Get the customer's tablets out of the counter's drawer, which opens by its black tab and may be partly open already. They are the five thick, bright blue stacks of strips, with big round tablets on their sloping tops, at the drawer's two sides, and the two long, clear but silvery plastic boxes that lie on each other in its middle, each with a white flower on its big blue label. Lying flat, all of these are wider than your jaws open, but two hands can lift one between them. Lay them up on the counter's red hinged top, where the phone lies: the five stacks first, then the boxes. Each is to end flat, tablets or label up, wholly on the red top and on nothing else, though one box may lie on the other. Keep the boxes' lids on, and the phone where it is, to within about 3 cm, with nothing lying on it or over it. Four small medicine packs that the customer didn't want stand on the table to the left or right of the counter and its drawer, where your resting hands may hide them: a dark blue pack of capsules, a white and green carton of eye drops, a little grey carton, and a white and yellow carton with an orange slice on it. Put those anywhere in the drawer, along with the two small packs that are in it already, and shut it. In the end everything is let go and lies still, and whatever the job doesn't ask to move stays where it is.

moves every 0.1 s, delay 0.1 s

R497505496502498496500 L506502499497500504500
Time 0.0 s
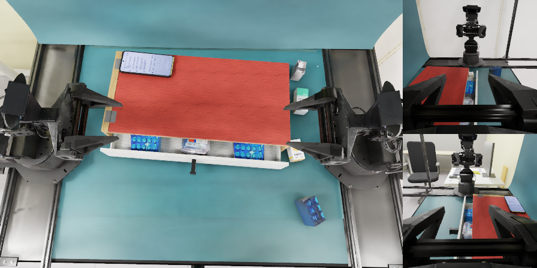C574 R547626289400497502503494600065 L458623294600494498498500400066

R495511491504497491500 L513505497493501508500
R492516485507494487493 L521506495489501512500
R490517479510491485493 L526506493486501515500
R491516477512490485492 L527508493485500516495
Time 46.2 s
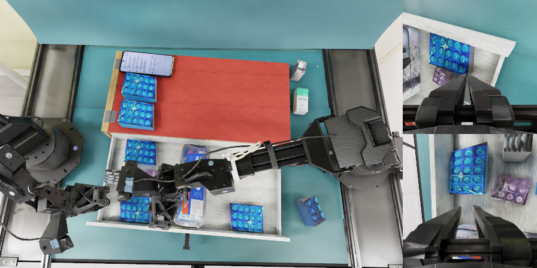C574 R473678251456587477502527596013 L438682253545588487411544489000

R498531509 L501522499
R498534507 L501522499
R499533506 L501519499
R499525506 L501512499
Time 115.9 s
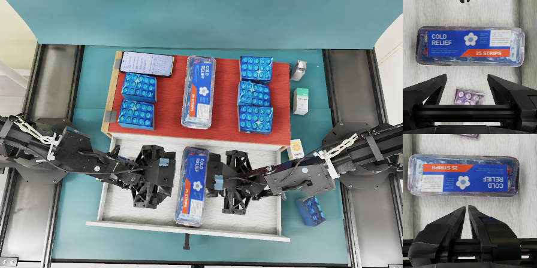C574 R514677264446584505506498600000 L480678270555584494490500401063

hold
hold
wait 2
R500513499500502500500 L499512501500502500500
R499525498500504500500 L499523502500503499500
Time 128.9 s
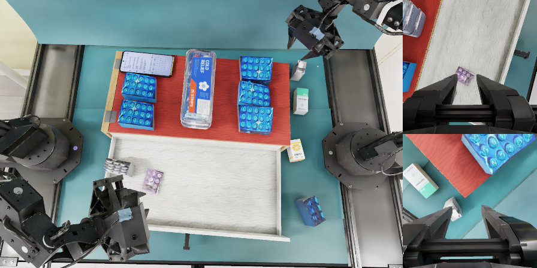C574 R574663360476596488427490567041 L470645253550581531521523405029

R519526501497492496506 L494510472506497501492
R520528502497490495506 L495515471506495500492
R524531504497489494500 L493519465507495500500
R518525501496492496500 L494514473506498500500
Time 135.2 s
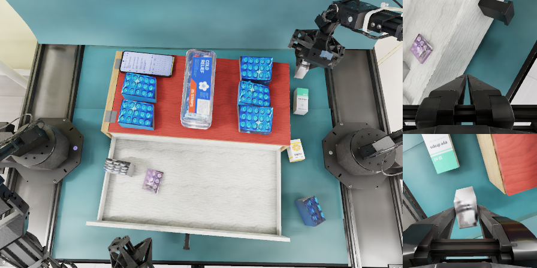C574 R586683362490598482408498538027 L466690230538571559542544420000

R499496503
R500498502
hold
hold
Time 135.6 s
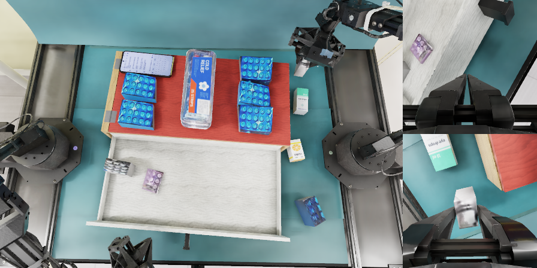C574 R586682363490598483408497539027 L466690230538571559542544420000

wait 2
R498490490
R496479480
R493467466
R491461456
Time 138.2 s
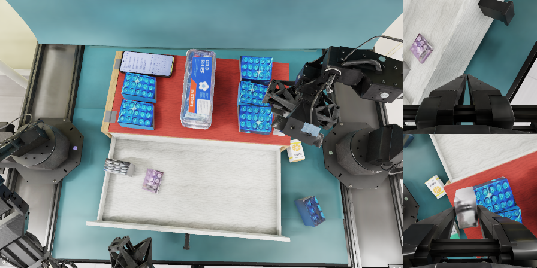C574 R553647301490598482408498539027 L466690230538571559542544420000

R478504477
R475505474
R471506467
R479505476
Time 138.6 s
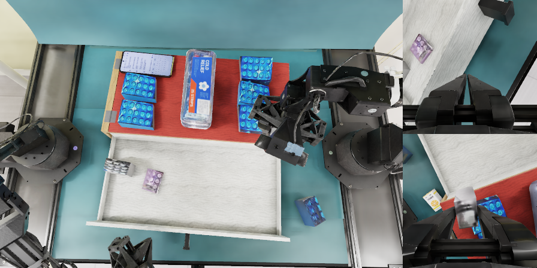C574 R546648292490598482408498539027 L466690230538571559542544420000

R479510478
R475515477
R471520472
R480514479
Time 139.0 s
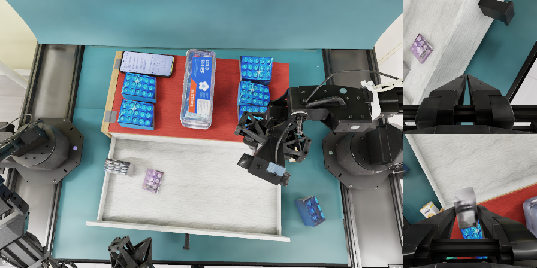C574 R538651284491598482408498539027 L466690230538571559542544420000

R482521485
R481529488
R480536487
R486527490
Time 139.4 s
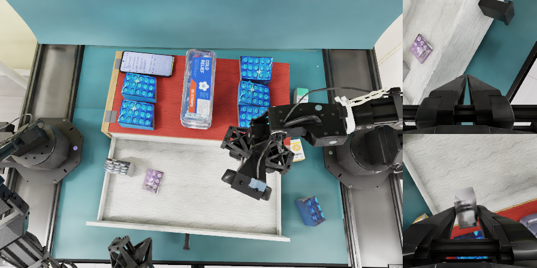C574 R531658279490598482408498539027 L466690230538571559542544420000

R490530494
R491536496
R492544497
R496534497
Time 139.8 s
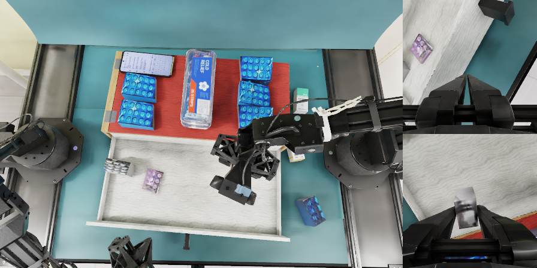C574 R527668278489598482408497539027 L466690230538571559542544420000

R496534497
R495539498
R496542498
R498538498
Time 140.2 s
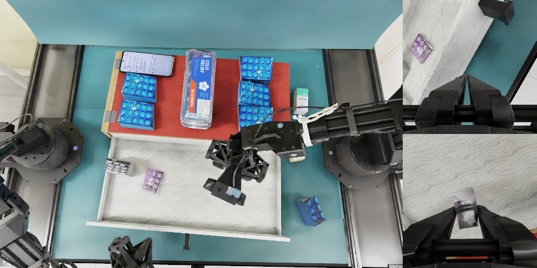C574 R524679278489598482408497540027 L466690230538571559542544420000

R501534498
R502522499500499499514
R503513499500499499512
R504507498500499499508
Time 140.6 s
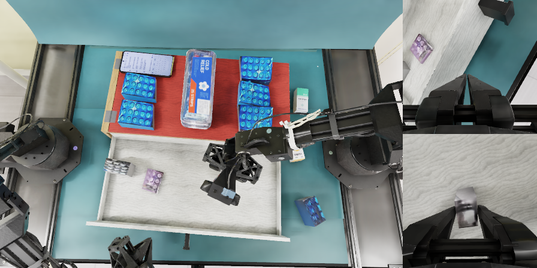C574 R522688278489598482408497540033 L466690230538571559542544420000

R504506498
R504506498
R505506498
R505491500500499499510
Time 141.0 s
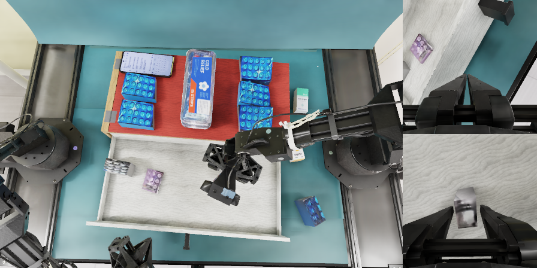C574 R523689277490598482408498540037 L466690230538571559542544420000

R504475503500498499510
R508459500502492500510
R510449497503487502505
R519460490503485503505
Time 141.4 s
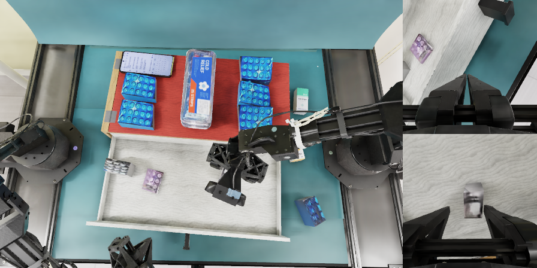C574 R526682278494598483406500534050 L466690230538571559542544420000

R527475484503485502500
R535488482504486501500
R538493482504486500500
R538495482503487501500
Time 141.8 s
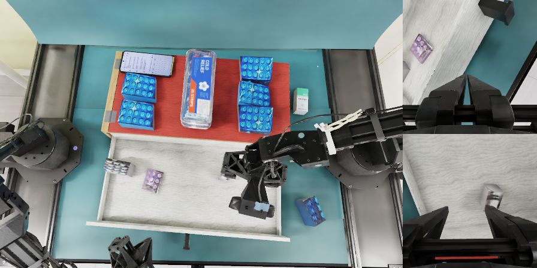C574 R536674272495599486402498517053 L466690230538571559542544420000

R537498483503487501500
R524499489502491500500
R524500489502491500500
R530500487503491500500
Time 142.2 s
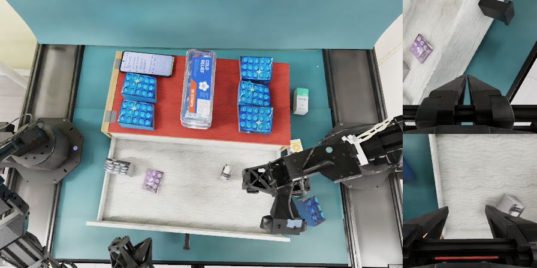C574 R547673267497599488400497504053 L466690230538571559542544420000

R536500483503488500500
R525500488502492500500
R525501490503493500506
R530501488503492500506
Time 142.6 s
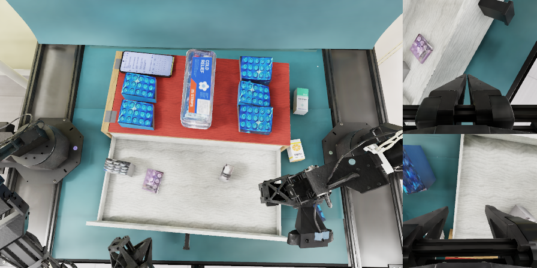C574 R556672262498599490400497491054 L466690230538571559542544420000

R537501482503488500500
R525501489503492499500
R523501490503493499500
R523502491503493499500
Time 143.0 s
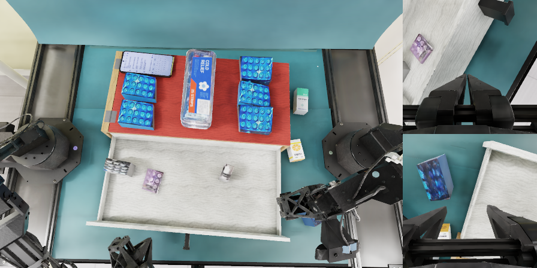C574 R566672256499600493402497480058 L466690230538571559542544420000

R525501488502492500500
R522501491502493500500
R518502493502495500500
R514502495502496499500
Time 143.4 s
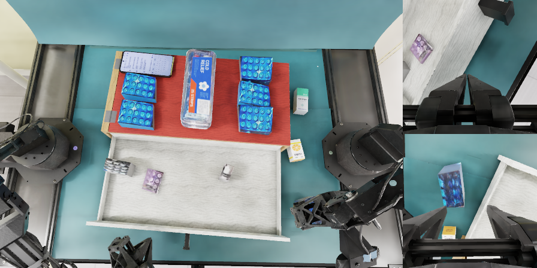C574 R574672252499600494404498471058 L466690230538571559542544420000

R511502496502497499500
R509502497502498500500
R508502498502498500500
R508501498502498500500
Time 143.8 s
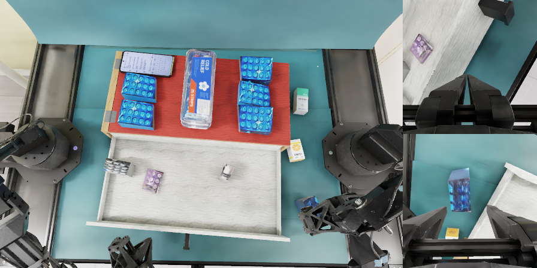C574 R578672250500600495406498467058 L466690230538571559542544420000

R508502498502498499500
R507502498
R505502500
R502502501
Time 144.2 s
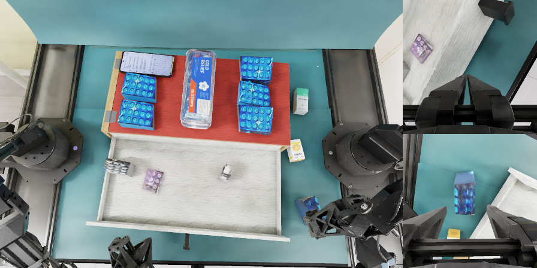C574 R580672249500600496406499465058 L466690230538571559542544420000

hold
R501502501
hold
R501502501
R501502501
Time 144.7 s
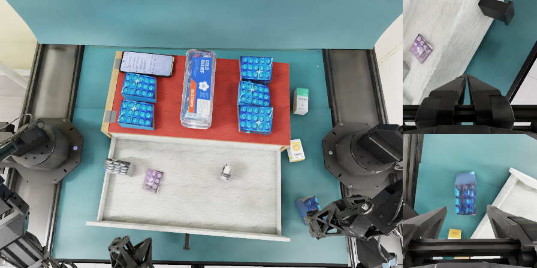C574 R580672249500600496406499465058 L466690230538571559542544420000

hold
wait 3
R499510505
R498519508
R497530507
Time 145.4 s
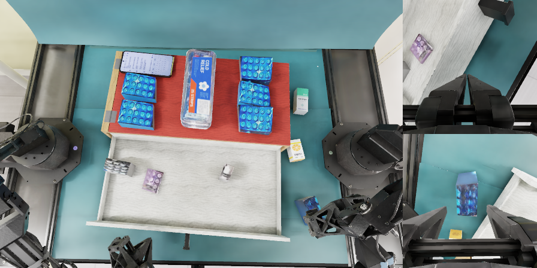C574 R581674250501600497406500465058 L466690230538571559542544420000

R496535505
R497524503
R497517502
R498515502
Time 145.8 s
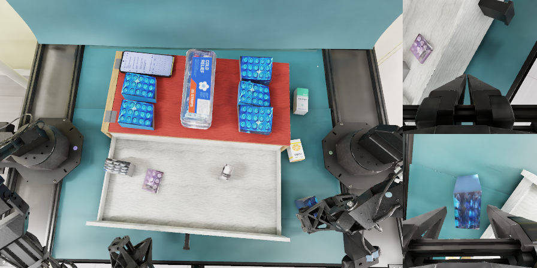C574 R580685251501600497406500465058 L466690230538571559542544420000

R497510502500500501460
R497505502500500501460
R498501502500500500473
R498501501500500500486
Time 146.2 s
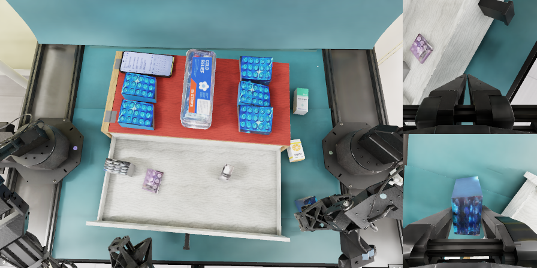C574 R580687251500600497406499465032 L466690230538571559542544420000

R498501501500500500486
R498500501500500500486
R498495501
R498490501
R498476501
R497463498
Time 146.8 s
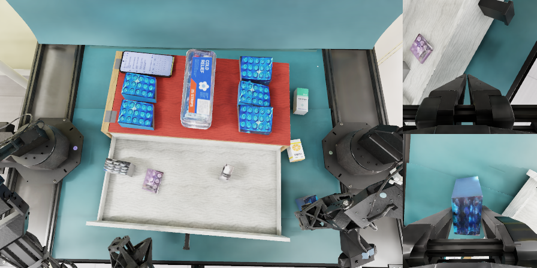C574 R581686252501600499406501465032 L466690230538571559542544420000

R497470497
R497483496
R496492496
R496494496
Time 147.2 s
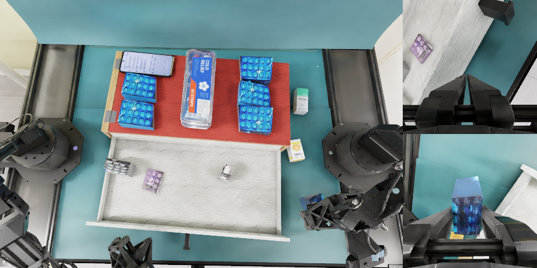C574 R581679253502600499406501465032 L466690230538571559542544420000

R496494496
R496494496
R497496497
R498498499
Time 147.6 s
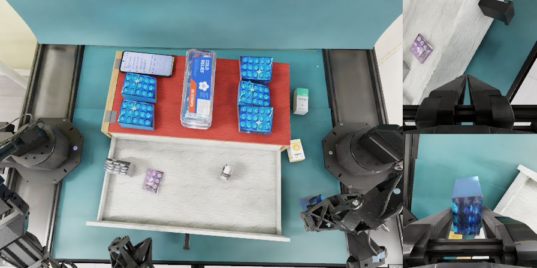C574 R580678252501600498406500465032 L466690230538571559542544420000

hold
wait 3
R490492500499502500490
R480484500500504500490
R470481500500506500490
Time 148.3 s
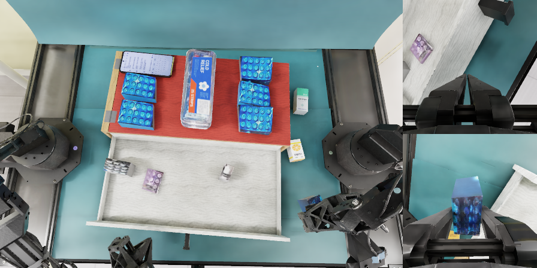C574 R578676252500600497406499466032 L466690230538571559542544420000

R467482500500507500490
R466483501500506500490
R464488500500506499490
R462493500501506499490
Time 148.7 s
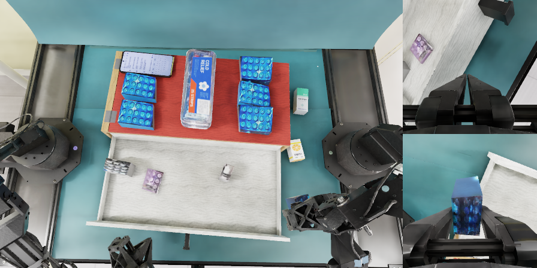C574 R565669252499600497404499474032 L466690230538571559542544420000

R462495500500506500490
R463504500500507500490
R463513500500508500490
R466516500500507500490
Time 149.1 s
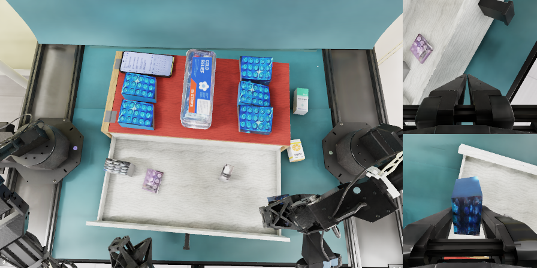C574 R553669252500600497402499481032 L466690230538571559542544420000

R479525500500507500490
R491533499500506500490
R498532499500505500490
R503529501500503499490
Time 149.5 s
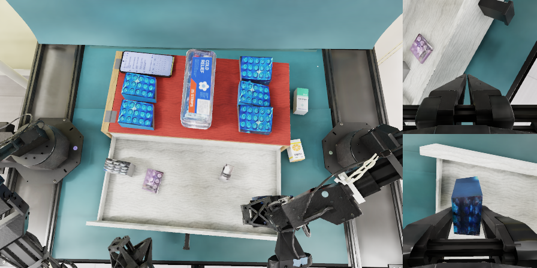C574 R545678252499600497401498488032 L466690230538571559542544420000

R504526502
R505517502501502499518
R505509502501502499518
R505504502500501499513
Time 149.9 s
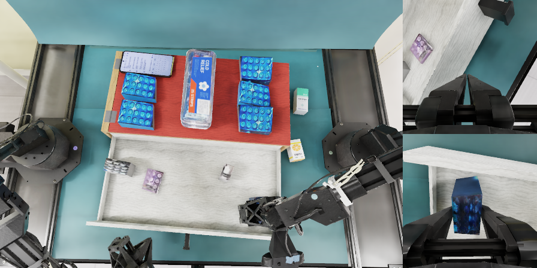C574 R545684251498600497401498489042 L466690230538571559542544420000

R506504502
R506504502
R504502501
R502501500
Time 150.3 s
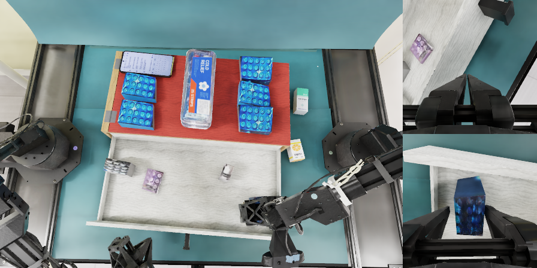C574 R545685252499600497401499490049 L466690230538571559542544420000

R501487500501500500509
R501474500501500500509
R503457503505499501508
R504446506509498503500
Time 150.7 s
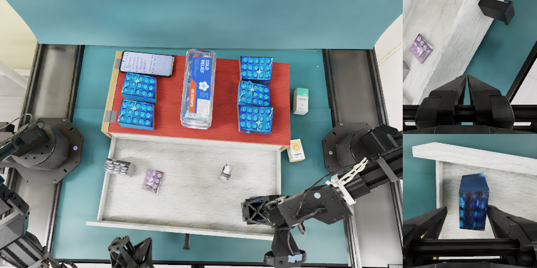C574 R547681253501600499400501491058 L466690230538571559542544420000

R513458514511497503500
R520474520511497503500
R524486525511498503500
R526495529511498502500
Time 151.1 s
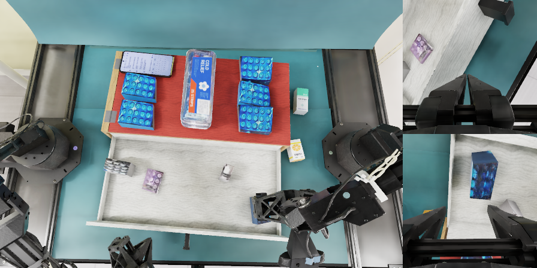C574 R552669259499599512401500489060 L466690230538571559542544420000

R528500529511497502500
R527503529511497501500
R527508528511497501500
R526513528511497501500
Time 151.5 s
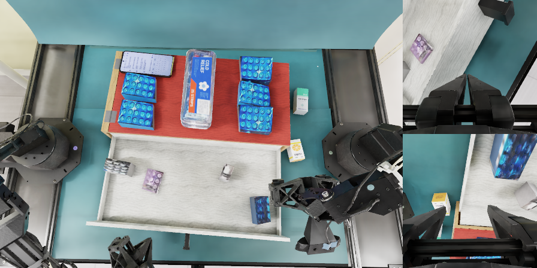C574 R562669269497597524401500487060 L466690230538571559542544420000

R525515527511497502500
R523518524511497501500
R519518520509497501500
R515517516508497501500
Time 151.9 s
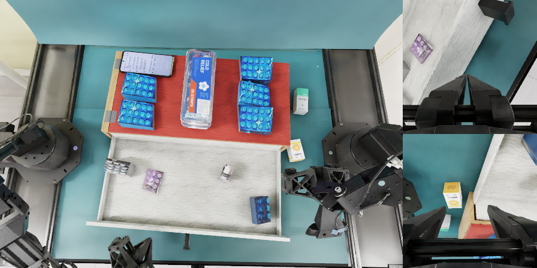C574 R571674277495593536401500486060 L466690230538571559542544420000

R512514513507498501500
R510512511506498500500
R506507507504498500500
R504507505503498499500
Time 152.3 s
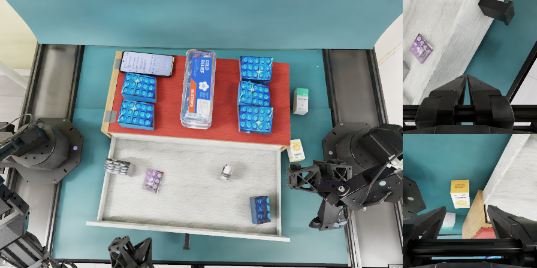C574 R575679282494591542401500486060 L466690230538571559542544420000

R504507504503498500500
R505507505504498500500
R505507505504498499500
R505507505504498499500
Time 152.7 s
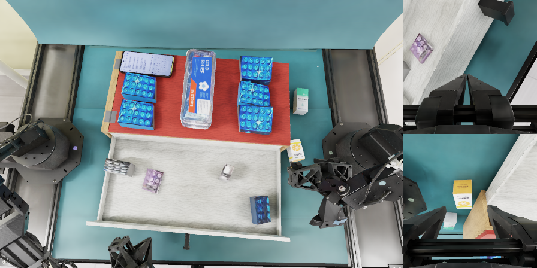C574 R576680283493590544401500485060 L466690230538571559542544420000

R505507505504498499500
R504506504503498500500
R502504503
R501502502
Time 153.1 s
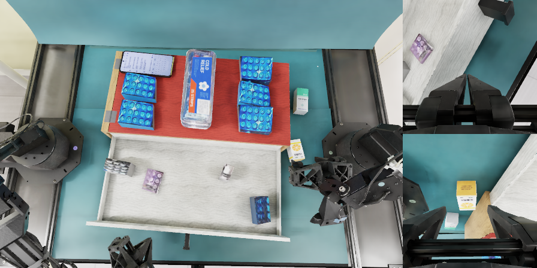C574 R578682284493589546401501485060 L466690230538571559542544420000

hold
R501502501
hold
hold
hold
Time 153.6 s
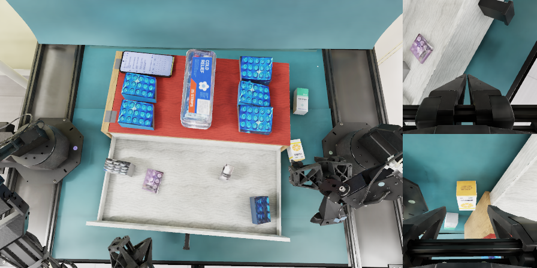C574 R578683285493588546401500484060 L466690230538571559542544420000

hold
hold
hold
hold
